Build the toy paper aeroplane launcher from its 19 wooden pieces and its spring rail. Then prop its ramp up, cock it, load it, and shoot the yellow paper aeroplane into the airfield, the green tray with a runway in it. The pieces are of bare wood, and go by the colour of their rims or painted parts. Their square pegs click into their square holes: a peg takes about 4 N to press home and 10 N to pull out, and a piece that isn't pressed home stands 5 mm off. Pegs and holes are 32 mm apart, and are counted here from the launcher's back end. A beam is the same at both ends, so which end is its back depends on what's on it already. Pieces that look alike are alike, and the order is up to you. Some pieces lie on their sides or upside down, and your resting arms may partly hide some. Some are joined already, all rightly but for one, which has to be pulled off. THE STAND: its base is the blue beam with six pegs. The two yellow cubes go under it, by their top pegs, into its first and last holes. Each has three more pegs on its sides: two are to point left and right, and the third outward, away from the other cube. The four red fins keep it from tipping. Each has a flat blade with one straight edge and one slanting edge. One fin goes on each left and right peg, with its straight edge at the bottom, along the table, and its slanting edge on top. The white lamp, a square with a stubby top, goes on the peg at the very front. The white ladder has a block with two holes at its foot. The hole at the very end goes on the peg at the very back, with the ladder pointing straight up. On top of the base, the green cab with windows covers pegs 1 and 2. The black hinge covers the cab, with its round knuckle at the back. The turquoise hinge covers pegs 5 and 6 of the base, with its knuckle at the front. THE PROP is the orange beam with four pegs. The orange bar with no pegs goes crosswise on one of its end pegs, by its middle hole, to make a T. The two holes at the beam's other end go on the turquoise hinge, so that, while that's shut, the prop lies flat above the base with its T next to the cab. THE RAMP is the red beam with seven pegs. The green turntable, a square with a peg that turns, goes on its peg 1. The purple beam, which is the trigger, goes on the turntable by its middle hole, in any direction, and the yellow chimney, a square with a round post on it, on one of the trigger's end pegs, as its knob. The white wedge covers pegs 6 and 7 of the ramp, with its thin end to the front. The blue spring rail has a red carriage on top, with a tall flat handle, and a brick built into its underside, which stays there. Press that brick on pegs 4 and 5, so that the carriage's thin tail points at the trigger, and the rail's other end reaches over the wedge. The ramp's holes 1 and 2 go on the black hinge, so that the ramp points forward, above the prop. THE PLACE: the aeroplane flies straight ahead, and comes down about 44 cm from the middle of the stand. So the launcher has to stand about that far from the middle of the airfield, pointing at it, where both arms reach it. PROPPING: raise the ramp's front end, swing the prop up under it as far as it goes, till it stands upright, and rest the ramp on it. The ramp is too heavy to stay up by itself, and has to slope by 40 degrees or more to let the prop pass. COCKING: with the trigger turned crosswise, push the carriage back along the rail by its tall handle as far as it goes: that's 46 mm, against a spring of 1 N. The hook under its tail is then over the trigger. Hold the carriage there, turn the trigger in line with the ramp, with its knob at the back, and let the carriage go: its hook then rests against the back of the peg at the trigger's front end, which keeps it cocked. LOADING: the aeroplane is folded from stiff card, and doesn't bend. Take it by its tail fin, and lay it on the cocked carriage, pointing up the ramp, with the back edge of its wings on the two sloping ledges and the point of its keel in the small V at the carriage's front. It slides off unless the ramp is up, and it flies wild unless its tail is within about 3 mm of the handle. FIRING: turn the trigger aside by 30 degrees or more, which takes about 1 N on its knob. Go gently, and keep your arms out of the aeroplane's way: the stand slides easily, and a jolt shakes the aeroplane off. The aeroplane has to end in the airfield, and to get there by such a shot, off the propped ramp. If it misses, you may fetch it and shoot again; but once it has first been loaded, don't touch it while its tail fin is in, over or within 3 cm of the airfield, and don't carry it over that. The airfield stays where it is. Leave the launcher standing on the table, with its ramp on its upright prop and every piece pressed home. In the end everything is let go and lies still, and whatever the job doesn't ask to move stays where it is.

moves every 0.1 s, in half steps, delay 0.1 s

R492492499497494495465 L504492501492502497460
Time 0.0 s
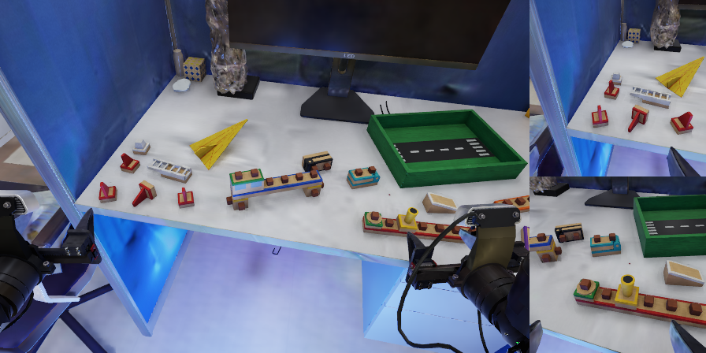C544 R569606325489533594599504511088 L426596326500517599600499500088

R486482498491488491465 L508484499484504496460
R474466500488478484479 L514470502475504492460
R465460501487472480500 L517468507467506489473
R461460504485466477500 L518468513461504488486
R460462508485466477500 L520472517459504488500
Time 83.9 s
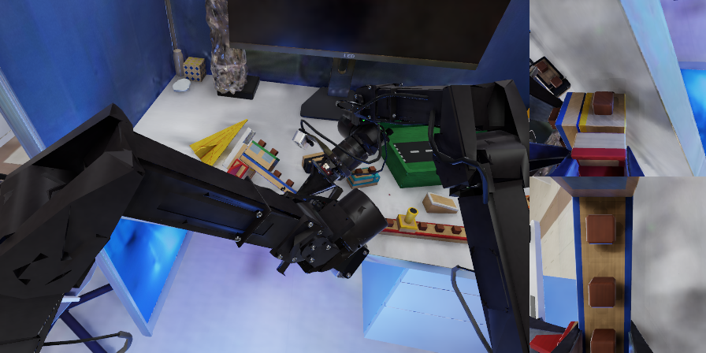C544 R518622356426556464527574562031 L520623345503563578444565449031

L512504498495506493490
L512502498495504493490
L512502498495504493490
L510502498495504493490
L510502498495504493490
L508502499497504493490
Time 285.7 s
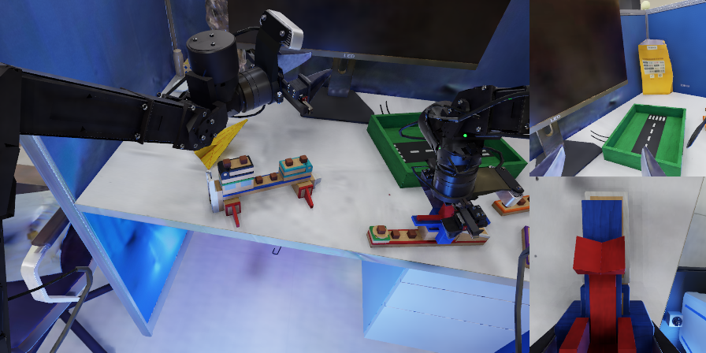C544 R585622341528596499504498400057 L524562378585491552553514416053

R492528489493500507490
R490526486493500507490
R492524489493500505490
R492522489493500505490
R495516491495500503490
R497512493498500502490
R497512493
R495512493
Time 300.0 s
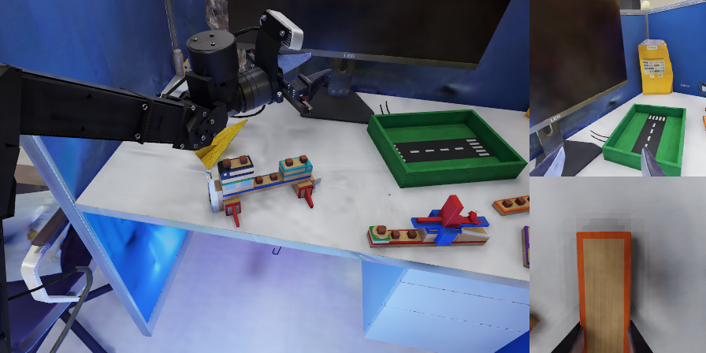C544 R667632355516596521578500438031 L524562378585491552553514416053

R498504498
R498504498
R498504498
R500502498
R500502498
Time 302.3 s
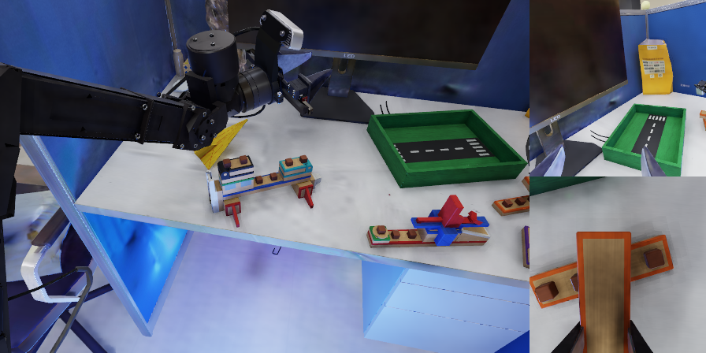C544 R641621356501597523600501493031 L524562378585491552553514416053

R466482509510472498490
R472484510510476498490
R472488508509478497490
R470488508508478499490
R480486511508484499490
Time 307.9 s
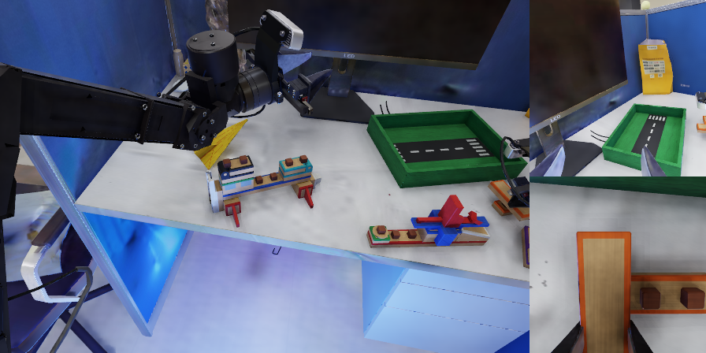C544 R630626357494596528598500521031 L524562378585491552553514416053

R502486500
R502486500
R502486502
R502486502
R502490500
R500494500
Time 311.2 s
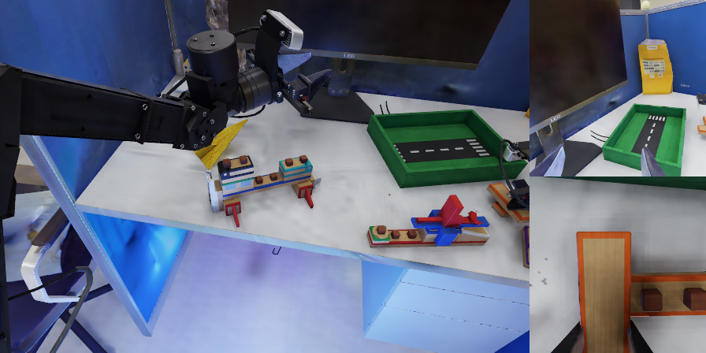C544 R630627356493596527598501521031 L524562378585491552553514416053

R498522488494500501490
R496524485491502503490
R496522485491502503490
R496520485491502503490
R496518485492502501490
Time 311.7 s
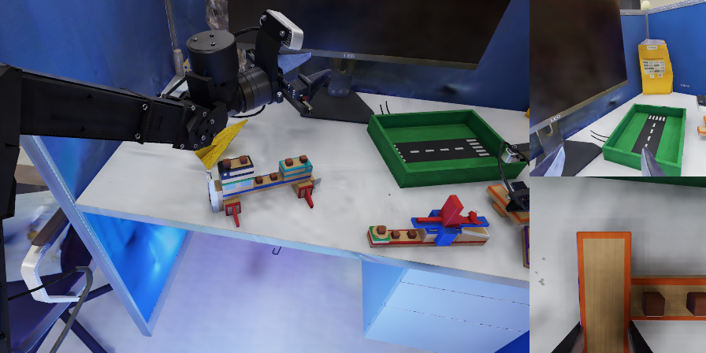C544 R630628356493596527598501521030 L524562378585491552553514416053

R496518485492502501490
R496518485492502501490
R496518485494502501490
R496518485494502501490
R498518486491502503490
R498518486491502503490
R496518485491502503490
R496518485492502501490
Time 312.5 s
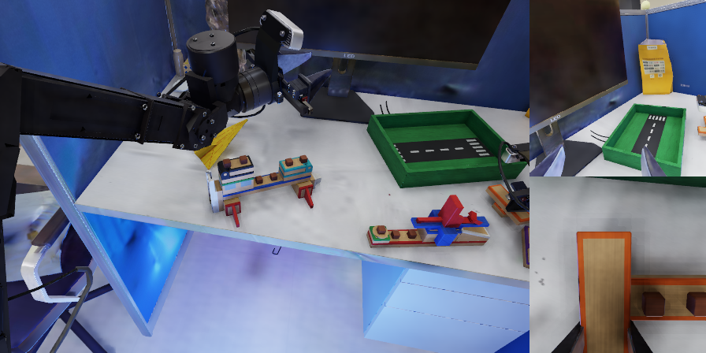C544 R630628356493596527598501521030 L524562378585491552553514416053

R496518485492502501490
R496518485492502501490
R496518485494502501490
R499508494498502500490
R504498501500502498490
R504472501 L484500502495496503500
R502446500 L467498501491492507500
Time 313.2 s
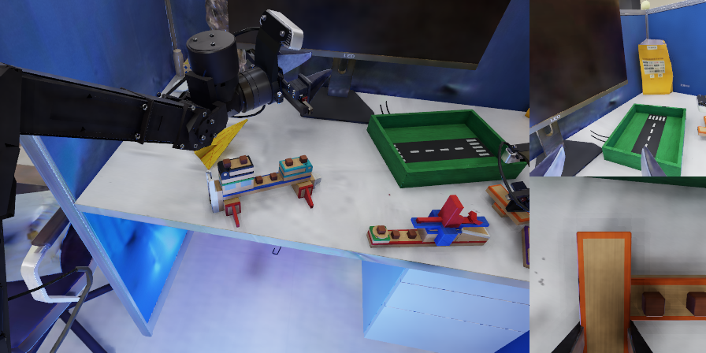C544 R630628356493596527598501521030 L523562378585491552553514416053

R491426505500498500490 L453496503489488508500
R479420507 L449496502488488510500
R473430504498498502490 L453504501488490510500
R454454509496498501490 L464506498491492509500
R437474515496498501490 L472506498493494507500
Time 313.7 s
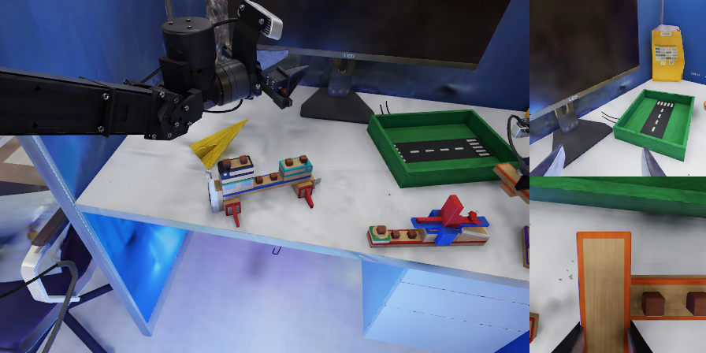C544 R627613358493596527597500522030 L513561378581501559558510419053

R424484521498496502490 L474504498493494505500
R447488514 L482502497495496503500
R450490508498500500490 L490500498
R440492509498498500490
R425490513
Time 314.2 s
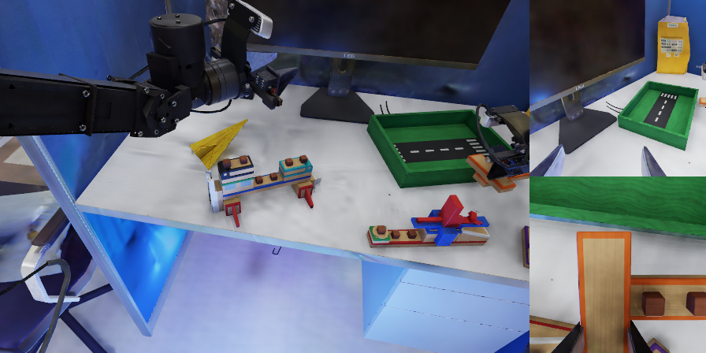C544 R613611362492597524597502526030 L509562377579505561560509421053

R446492510
R452492507500500498490
R443494505500498498490
R426492509
R446492508
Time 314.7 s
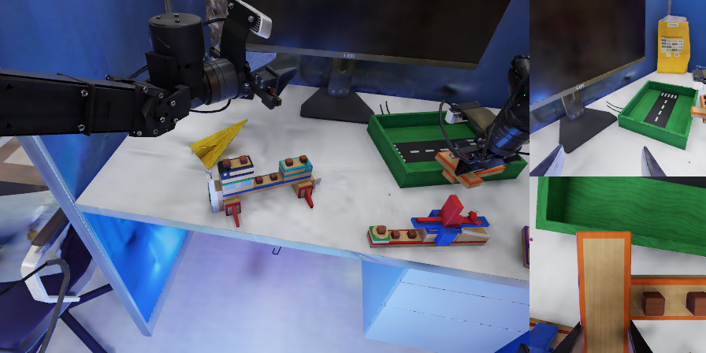C544 R597611364491597522596502529030 L509562377579505561560509421053

R451494503502500498490
R441496499
R425494499502498498490
R447494500
R452494497504500499490
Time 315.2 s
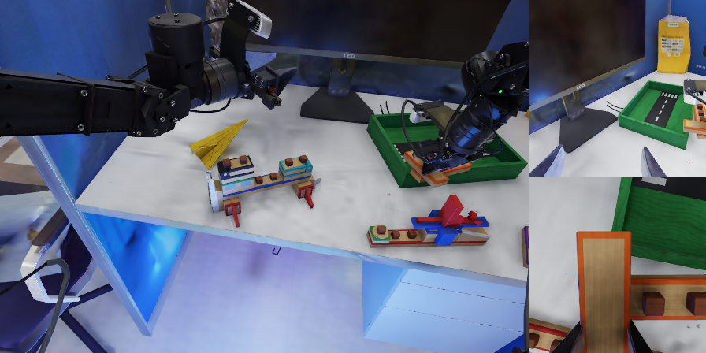C544 R581611364491597522595502532030 L509562377579506561560509421053

R442496493504498499490
R426496493
R448496496
R453496491502500500490
R444498485
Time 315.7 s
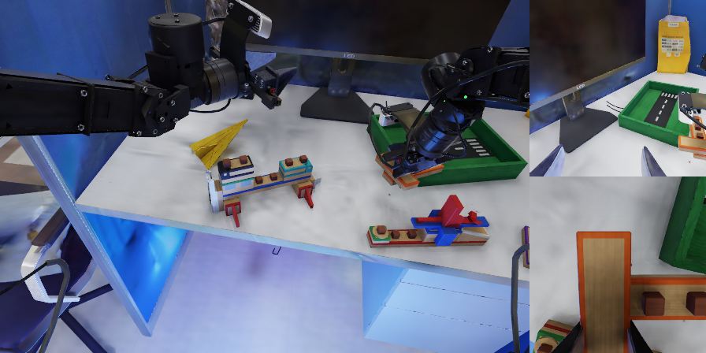C544 R568611362490597522594501535030 L509562377579506561560509421053

R428498483504498501490
R449498490
R455500487504500501490
R448504480504500501490
R431506473504496501490
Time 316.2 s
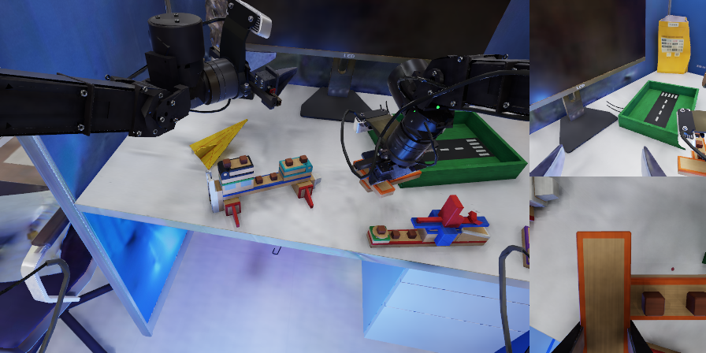C544 R554612357490597522593501537030 L509562377579506561560509421053

R452502484
R467514489
R473526490
R472530488504500501490
R475524492
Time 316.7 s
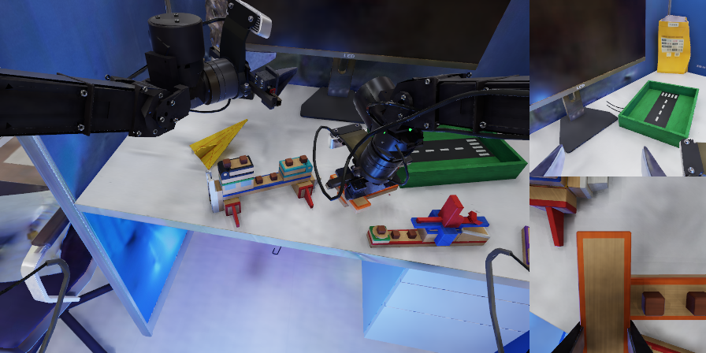C544 R543617352489597523592501539030 L509562377579506561560509421053

R482516497
R490514500
R497518504
R501518504
R501514504
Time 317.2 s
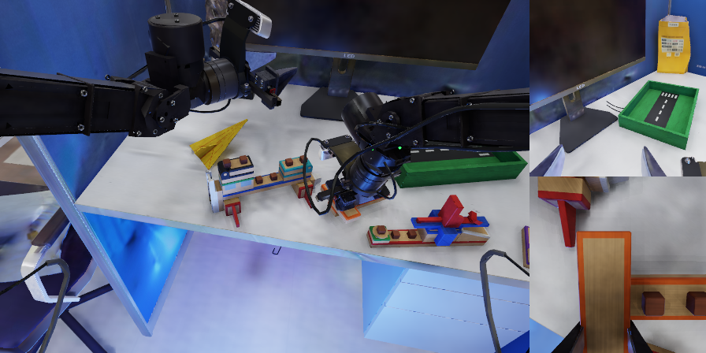C544 R540622350488596523592502539030 L509562377579506561560509421053

R501514504
R501514504
R501512504
R501506504
R501502504
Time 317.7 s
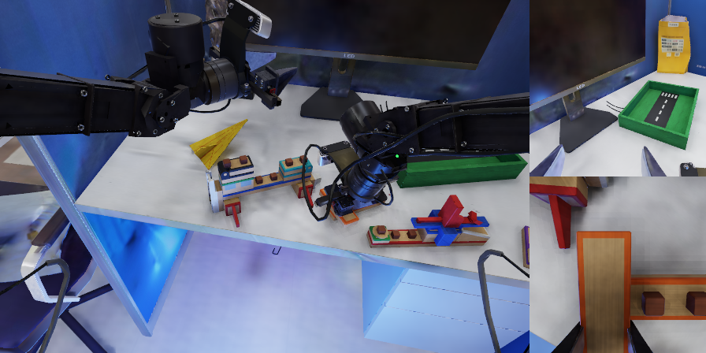C544 R540625351488596524592502539030 L509562377579506561560509421053

hold
hold
hold
hold
hold
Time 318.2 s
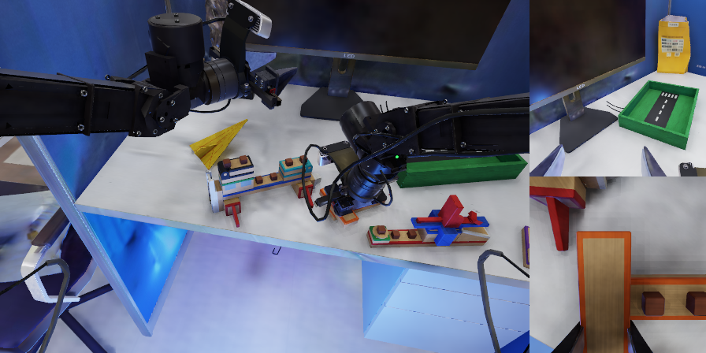C544 R540625351489596524592501539030 L509562377579506561560509421053

R500504500
R500510500
R500512500
R500512500
R500506500
hold
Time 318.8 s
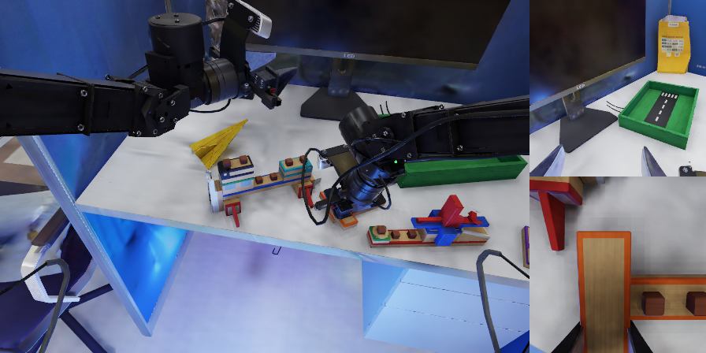C544 R541628351489596524592501539030 L509562377579506561560509421053

hold
hold
R500500500500498500523
R500500500500498500523
R500500500500500500519
hold
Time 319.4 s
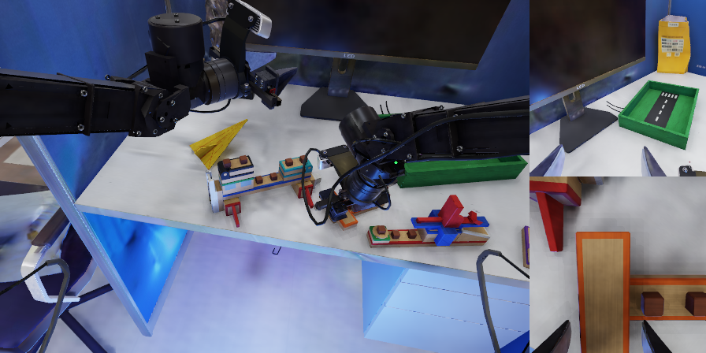C544 R541628351489596525592501539051 L509562377579506561560509421053

hold
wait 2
R501478496 L520512501493502505500
R501456492 L540524504489504508500
R517440493502500502500 L561538501484506514500
R533436495501502504500 L567550498479506519500
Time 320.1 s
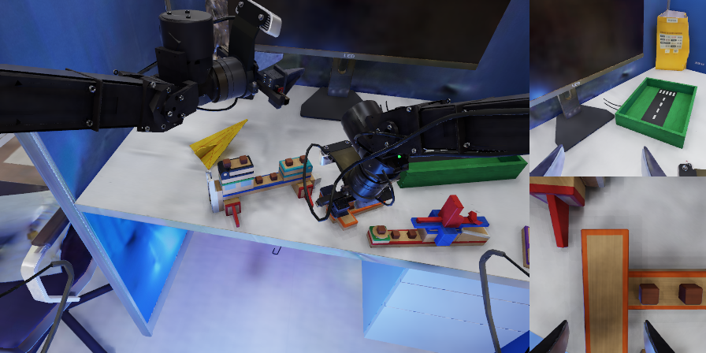C544 R541623350489596525592501539052 L513563378580510560559508420053

R537444496499504506500 L561548495481506519500
R543448497501504508500 L558550491483508520500
R550450494502502510500 L561552487483508520500
R551452496504504511500 L559552483481508519500
R554454492506504511500 L558554479483508520500
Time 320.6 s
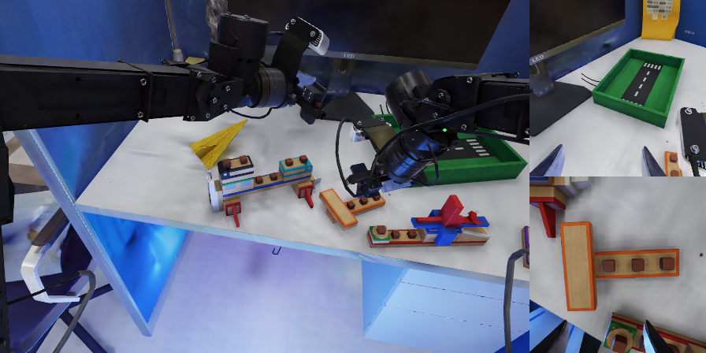C544 R552610350484595528594505534052 L528574376580530552554504416053

R554454488508502511500 L554556476482508522500
R553458486506502511500 L551556473484508522500
R555466482509502509500 L545560469484508522500
R556470476511502510500 L543564468486508522500
R554470476511502510500 L541564468486508522500
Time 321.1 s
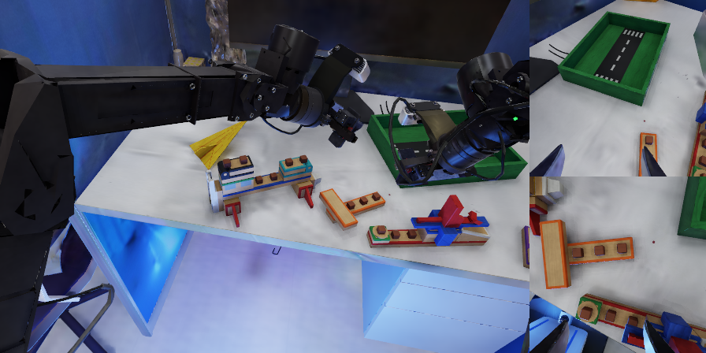C544 R566600348479591537595510529052 L540585370576548543548502412053

R552478476513504510500 L535568469489508521500
R549484473513502508500 L529572472489506519500
R546486477515502508500 L526572476489506517500
R535488483513500506500 L521574479492506515500
R524490486512500504500 L515576484494506513500
